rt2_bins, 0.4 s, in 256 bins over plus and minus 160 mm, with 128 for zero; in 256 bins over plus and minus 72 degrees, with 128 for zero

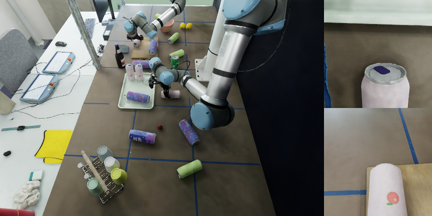R 679 -341 56, -3 -60 -80, -100 5 0, 87. L 358 306 37, -30 -2 -95, 4 -100 1, 88. Camera 379 1110 1009, 2 -57 -82, -100 -3 -1

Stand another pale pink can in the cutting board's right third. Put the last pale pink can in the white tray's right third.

0 128 128 127 128 128 128 121 128 128 127 129 129 128 121
